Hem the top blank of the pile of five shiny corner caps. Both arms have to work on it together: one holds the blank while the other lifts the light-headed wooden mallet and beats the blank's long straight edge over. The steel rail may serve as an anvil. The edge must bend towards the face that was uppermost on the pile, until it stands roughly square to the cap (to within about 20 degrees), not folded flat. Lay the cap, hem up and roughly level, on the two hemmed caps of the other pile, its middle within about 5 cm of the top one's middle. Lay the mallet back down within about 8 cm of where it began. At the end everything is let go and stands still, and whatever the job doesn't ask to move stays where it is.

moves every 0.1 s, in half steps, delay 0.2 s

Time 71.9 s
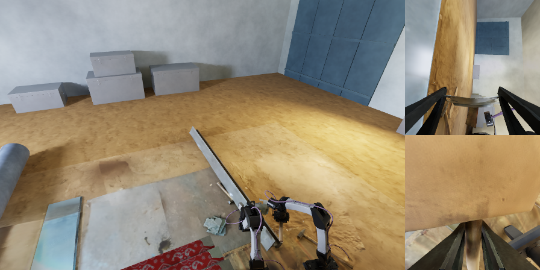C532 R656848494523596513594482471025 L605839531558508581504400507084

R555518468509496513490 L493492507502504498490
R527514464499494508490 L527488490506518499490
R396472550501498506490 L539490485506514499490
R416474565517498517490 L518490498504508498490
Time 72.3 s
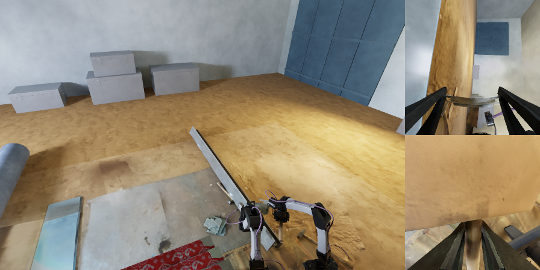C532 R661848489525596509593479471025 L605839531559507580504400507084

R554512472511496513490 L495492508504506498490
R529512466499494508490 L529492488506518500490
R397472552501498506490 L541492485506514500490
R416476565515498515490 L520494496504508500490
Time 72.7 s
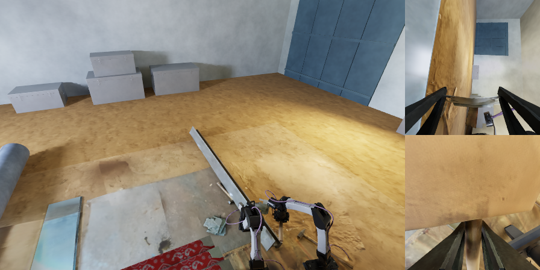C532 R656848493522597513594482471025 L605839531558507581503400506084

R555514470511496513490 L495494508504506500490
R529512466499494508490 L529492488504518500490
R398472550501498506490 L542494483504514500490
R418474565517498515490 L518496496504508500490
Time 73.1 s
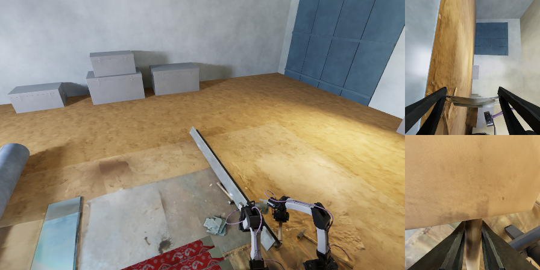C532 R655848494522597513594482471025 L605839531558507581503400506084

R554514472511496513490 L493494507504506500490
R529512466501494508490 L529490488506518500490
R397472552501498506490 L542492483504514500490
R416474565517496515490 L520494496504508500490
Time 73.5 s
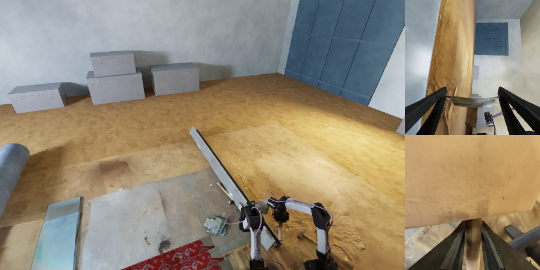C532 R655848494522597513594482471025 L605839531558507581503400506084

R552512472511496513490 L493494507504506500490
R529512466501494508490 L529490490506518500490
R395472552501498508490 L544490484506514499490
R412474569517498515490 L520494496504510498490
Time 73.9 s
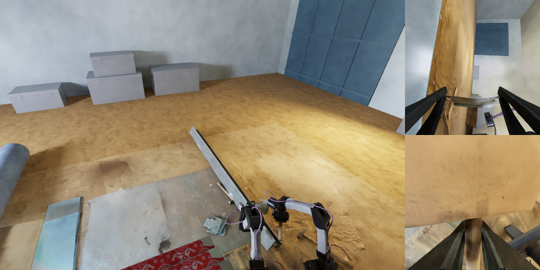C532 R655848494522597513594482471025 L605839531558507581503400507084

R544512478511496513490 L493492507504506498490
R609514421501494508490 L512490497504518500490
R572480452501498506490 L514492501504514500490
R494472522513498513490 L506498502502508500490
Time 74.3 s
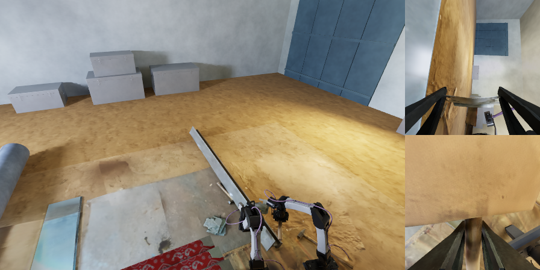C532 R655849494522597514594483471025 L605839531558507581503400506084

R476496526509494509490 L504498504502506500490
R483500515504496504490 L502498504
R487500511 L500498506
R489500509 L500500506
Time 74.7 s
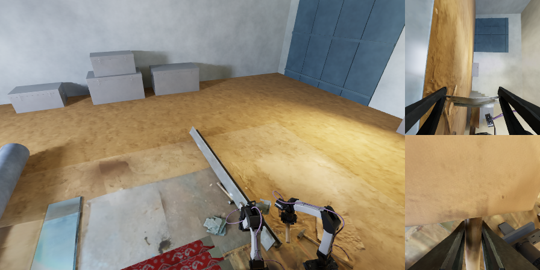C532 R661845492518597516595487470025 L606838531561506579504400505084

R491500507 L500504502
R494500501 L500508500
L500510500
L500508500
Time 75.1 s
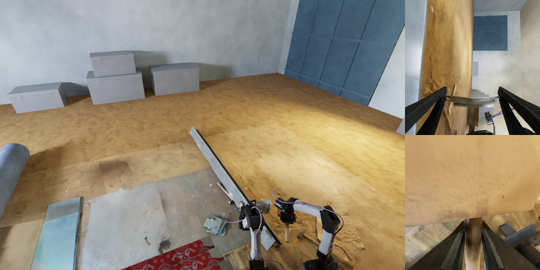C532 R659845493518597517595488471025 L606837531563505578504400504084

hold
hold
hold
hold
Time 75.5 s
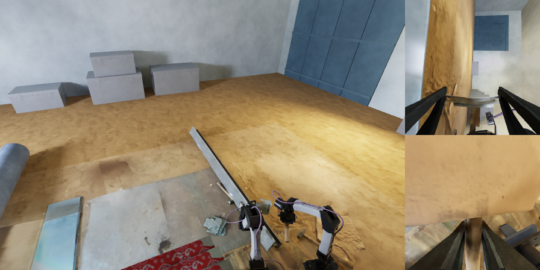C532 R659845493518597517595488471025 L606838531563506578504400505084

R494510505504498494490 L500498500
R487520513509494489490 L502496500
R489518513509496489490 L502496500
R497508516511500493490
R435496555510504495490 L511496493
R370490592510504497490 L521496488
R467496533510502497490 L509496493
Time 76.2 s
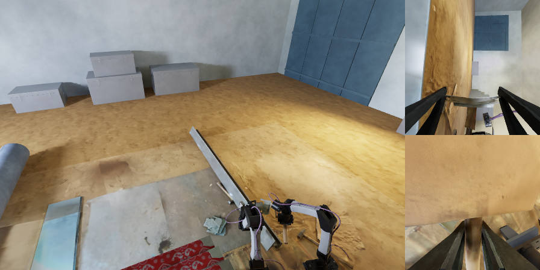C532 R655848494520596518595484474025 L606838531563506578504400505084

R615506441506502497490 L492494501
R547494466 L540490477504520496490
R407466555506500502490 L546490474504512498490
R437478557515500509490 L523490488504508498490
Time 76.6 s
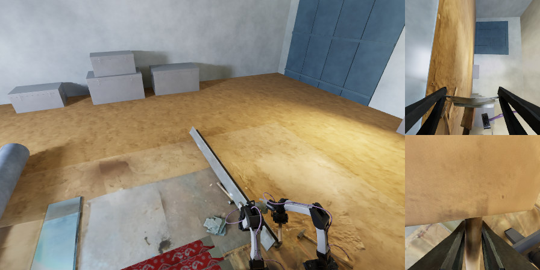C532 R654851494524595517595480474025 L605839532559507581504400506084

R577512462511498507490 L498492498
R543508463 L538490479502520498490
R408472549 L548490476502516498490
R431476562517500511490 L525492488502508498490
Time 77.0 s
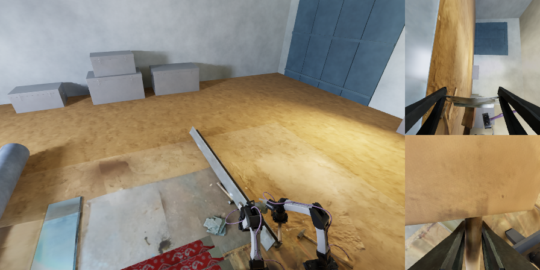C532 R654851494525595517594480474025 L604839532558506581504400505084

R571510468511498507490 L498492500502506498490
R500500500500500500490 L500500500500500500490
R500500500500500500490 L500500500500500500490
R437506557515500511490 L494502501
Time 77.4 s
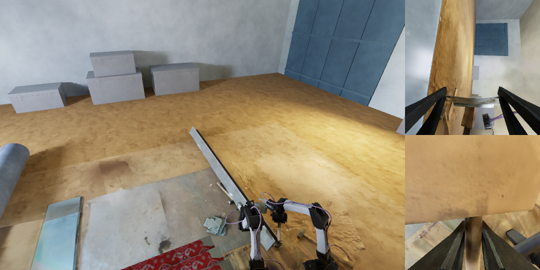C532 R653851495525595517594480474025 L603839532557507582503400506084

R496532500508496503490
R528510480497500494490
R514496497
R514494497
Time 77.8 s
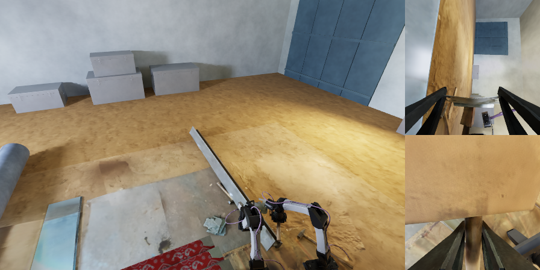C532 R647852499522596520595484474025 L603839532558507581503400506084

R514494497
R514492497
R508488501
R504490500
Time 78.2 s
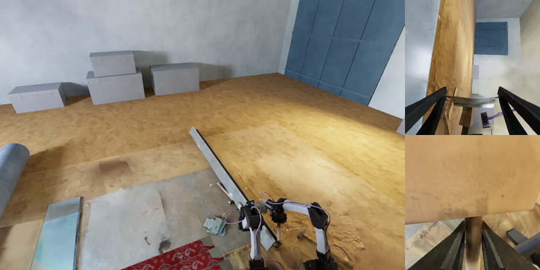C532 R648853499522596520595484474025 L603839532557507582504400506084

R504494502
R504500500
R506502500
R504502500
